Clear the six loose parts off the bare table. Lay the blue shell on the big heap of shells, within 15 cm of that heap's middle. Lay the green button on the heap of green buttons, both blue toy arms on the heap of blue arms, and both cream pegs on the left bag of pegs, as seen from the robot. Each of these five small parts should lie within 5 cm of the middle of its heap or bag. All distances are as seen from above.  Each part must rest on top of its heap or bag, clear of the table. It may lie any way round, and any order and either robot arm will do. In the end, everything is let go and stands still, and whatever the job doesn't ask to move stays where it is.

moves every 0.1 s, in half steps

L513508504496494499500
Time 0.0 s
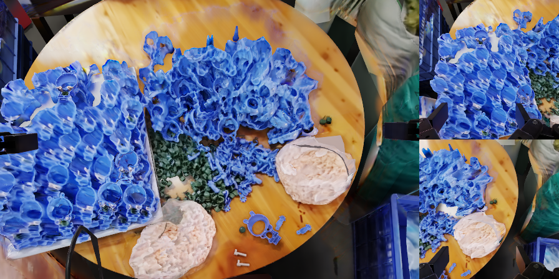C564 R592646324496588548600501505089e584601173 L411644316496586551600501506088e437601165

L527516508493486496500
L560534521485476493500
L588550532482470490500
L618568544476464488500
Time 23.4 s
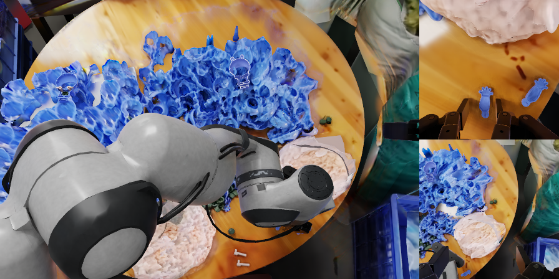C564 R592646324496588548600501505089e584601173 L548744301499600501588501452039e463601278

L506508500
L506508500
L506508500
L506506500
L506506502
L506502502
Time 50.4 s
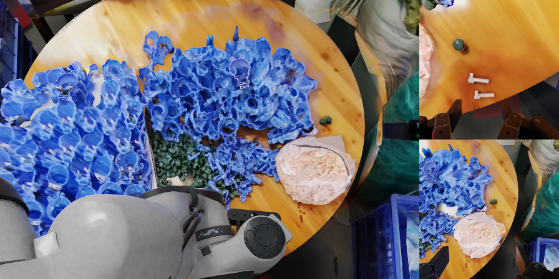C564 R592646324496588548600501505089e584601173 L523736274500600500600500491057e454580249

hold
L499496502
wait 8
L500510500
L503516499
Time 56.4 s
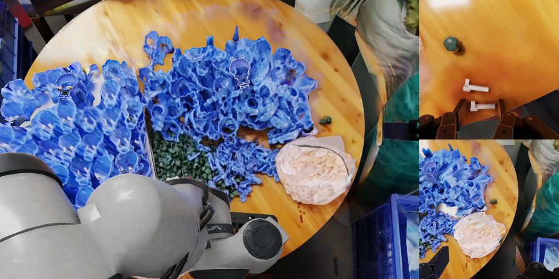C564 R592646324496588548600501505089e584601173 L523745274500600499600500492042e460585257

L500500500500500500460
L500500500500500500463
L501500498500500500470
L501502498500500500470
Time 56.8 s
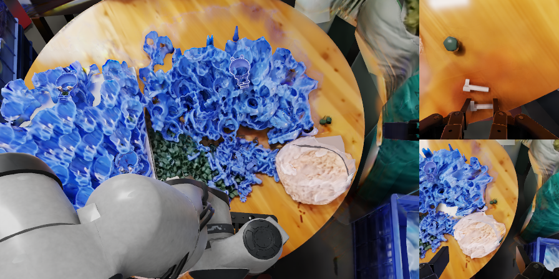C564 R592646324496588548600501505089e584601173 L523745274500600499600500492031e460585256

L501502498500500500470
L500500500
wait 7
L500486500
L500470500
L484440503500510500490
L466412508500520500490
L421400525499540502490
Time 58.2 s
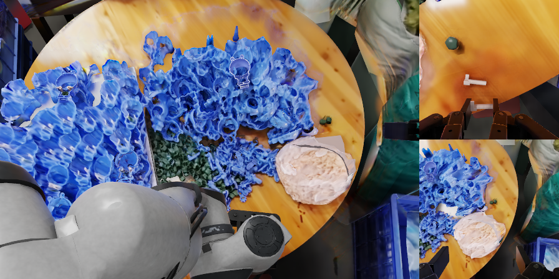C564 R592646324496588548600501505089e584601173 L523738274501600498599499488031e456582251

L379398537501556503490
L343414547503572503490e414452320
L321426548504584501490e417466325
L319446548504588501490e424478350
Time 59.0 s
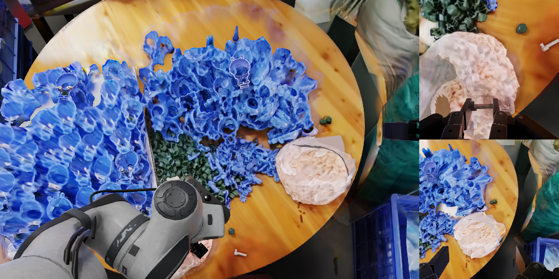C564 R592646324496588548600501505089e584601173 L484726285497600499572501431031e438574223

L481526500499526497490
L499526502499514497490
L505526504499510497490
L507522504499508497490
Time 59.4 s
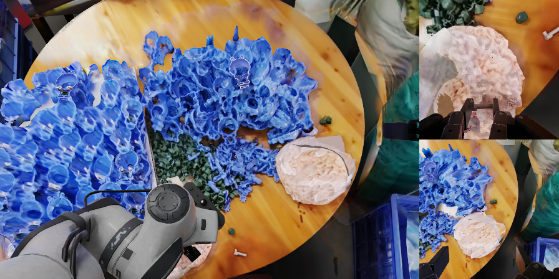C564 R592646324496588548600501505089e584601173 L482728285497600499567501426031e438574224

L507518504499506497490
L506514506499506497490
L505512506
L505512506
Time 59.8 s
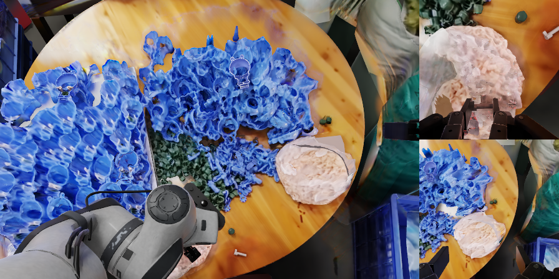C564 R592646324496588548600501505089e584601173 L482729285498600499567501426031e439574225

L505512506
L505510506
L503508505
L503504505
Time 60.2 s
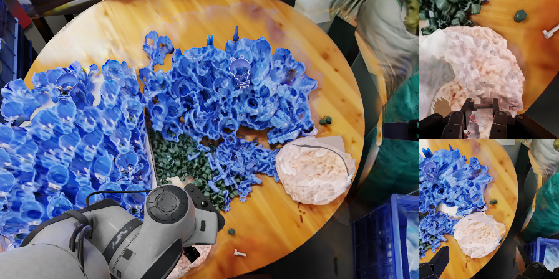C564 R592646324496588548600501505089e584601173 L482730285498600499565500424031e440574227

L505500504
L505498504
L506496502
hold
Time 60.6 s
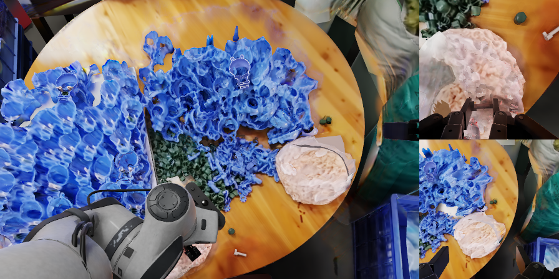C564 R592646324496588548600501505089e584601173 L482730286499600499565500424031e440574228

hold
hold
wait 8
L498500499499498502514
L498500499500498500513
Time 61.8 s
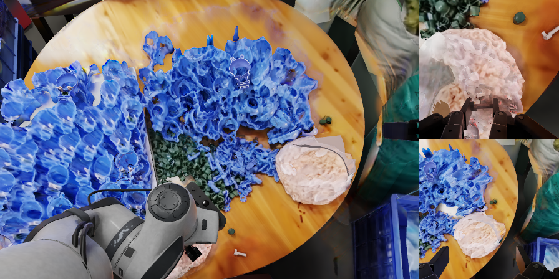C564 R592646324496588548600501505089e584601173 L483730285498600498565500424034e440574228

L498498499500498500513
L500498500500498500507
L500498500
L499498502
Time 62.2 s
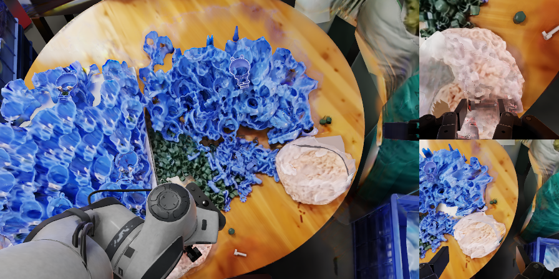C564 R592646324496588548600501505089e584601173 L482730285498600498565500424044e440574228

hold
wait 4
L500484500
L502468501
L524458497500510500500
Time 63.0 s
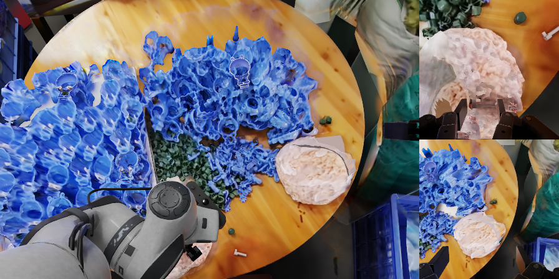C564 R592646324496588548600501505089e584601173 L482729285498600498566500425044e440574227

L548452494501522498500
L584468487501546496486
L609488480499564496486
L623510476499582497489
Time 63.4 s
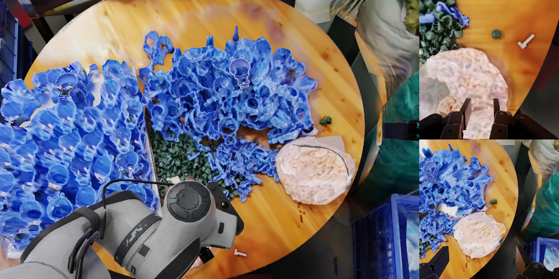C564 R592646324496588548600501505089e584601173 L493722285498600501550501413031e439574223

L629526476496594499500
L633542477494598498500
L639552479492596498500
L631566483493586496500
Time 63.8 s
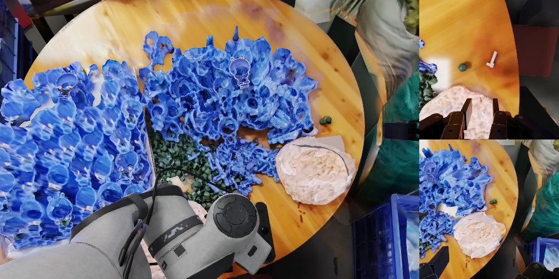C564 R592646324496588548600501505089e584601173 L509724282496600503506503400030e444575232

L625574483492578493500
L593580483492554493500
L566580485492534493500
L541562490492518493500
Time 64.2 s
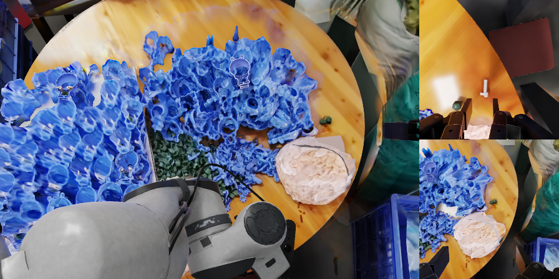C564 R592646324496588548600501505089e584601173 L521731281497600502480501402030e452579245

L527544494494510494500
L521530494495506494500
L518520495497506495500
L516518495499504496500
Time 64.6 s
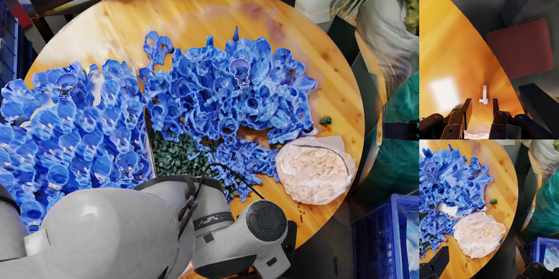C564 R592646324496588548600501505089e584601173 L522734281498600500478500402030e454580249

L514518494499504496500
L511516493
L508514494
L505508497
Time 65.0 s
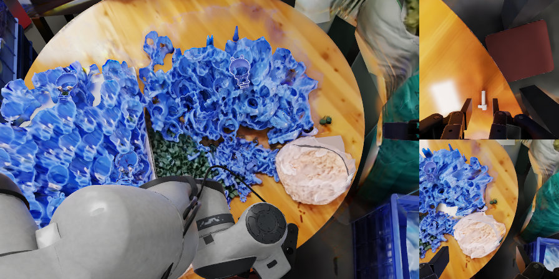C564 R592646324496588548600501505089e584601173 L523736280499600500477500403030e455581251

hold
hold
L499496502
L497496501
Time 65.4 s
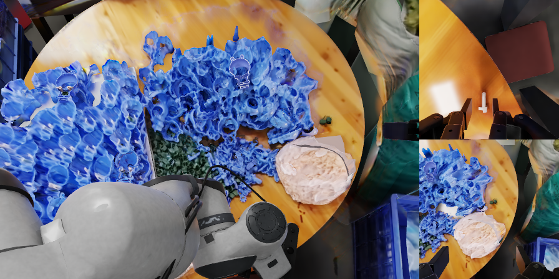C564 R592646324496588548600501505089e584601173 L524736280500600499477499403030e455582251

L498496499
L498496499
L498496499
L498496499
L498496499
L497496501
L497496501
L497496501
L497498501
L496498499
L496498499
L496500499
L496500499
L494500498
L494500498
L497512497
L499524497
L501534498
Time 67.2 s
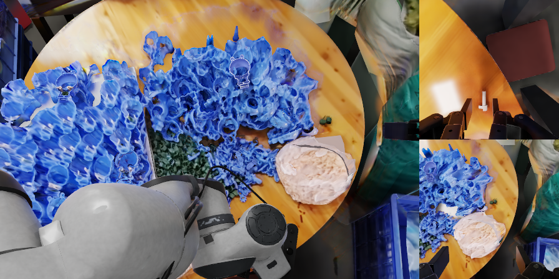C564 R592646324496588548600501505089e584601173 L523736280499600501477500403030e455581251

L504540499
L509544497
L513544498
L515542498495500496500
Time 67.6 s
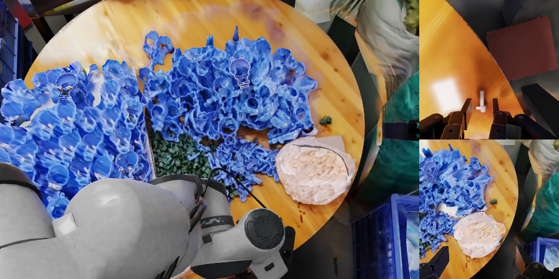C564 R592646324496588548600501505089e584601173 L522740280498600501477501403030e457583253

L516536501495500496500
L518532502
L518528504
L518526504
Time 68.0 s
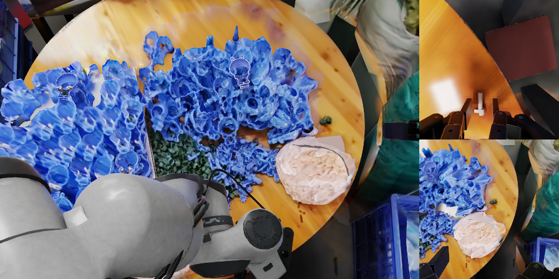C564 R592646324496588548600501505089e584601173 L522742279498600501477500403030e458584255

L516524503
L514522502
L512520502
L512518502
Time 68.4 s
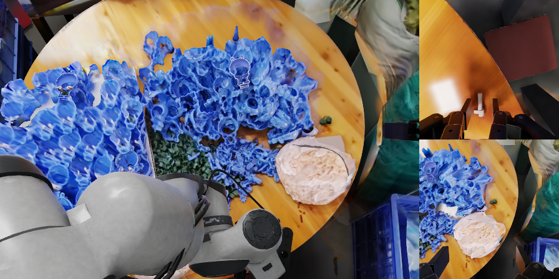C564 R592646324496588548600501505089e584601173 L521743280498600501477500403030e459585256

L512518502
L512516502
L512516502
L512516502
L512516502
L512516502
L510512501
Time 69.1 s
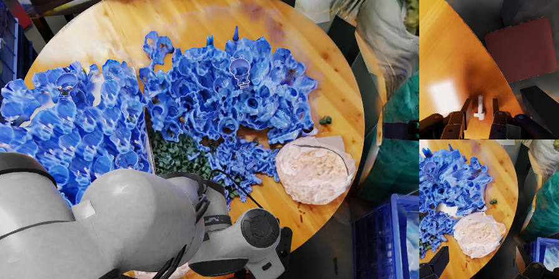C564 R592646324496588548600501505089e584601173 L522745280499600500477500403030e460585257

L508508501
L506502502
hold
hold
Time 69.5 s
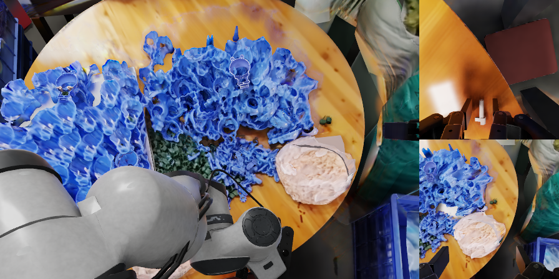C564 R592646324496588548600501505089e584601173 L523745280500600499477499403030e460586258

hold
hold
hold
L498500499500500500470
L498500499500500500470
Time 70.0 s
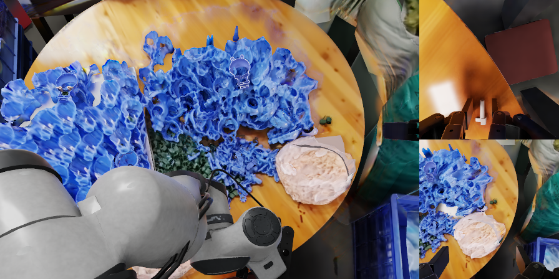C564 R592646324496588548600501505089e584601173 L523745280500600499477499403024e460586258

L496500499500500500472
L495502494500500500481
L495502494500500500490
L495502494
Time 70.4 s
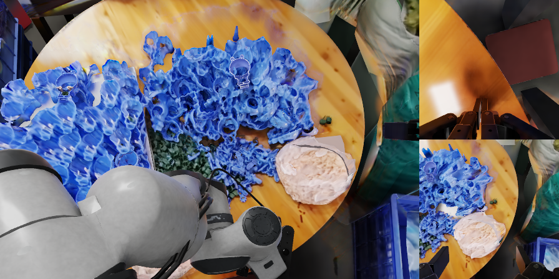C564 R592646324496588548600501505089e584601173 L524745280500600500477500403004e460586258

L495502494
L495502494
L495502494
L495502494
L495502494
L495502494
L495502494
L495502494
L495502494
L495502494
L495502494
L495502494
L495502494
L495502494
L495486494
L495470494
L479438493497506501496
L461406496497512503496
L408388500496526505496
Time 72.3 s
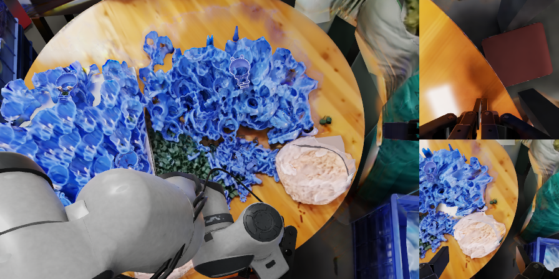C564 R592646324496588548600501505089e584601173 L524740279501600496474496404004e457584254

L359382502498536508496
L316398498499546510496
L292414495498554512496
L293436491498554512496
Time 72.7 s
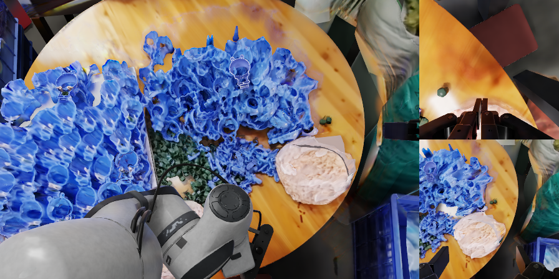C564 R592646324496588548600501505089e584601173 L504729279497600491453491412004e446576236

L306454489497552510496
L348480490496544507496
L387500487496536505496
L431512485497524503496
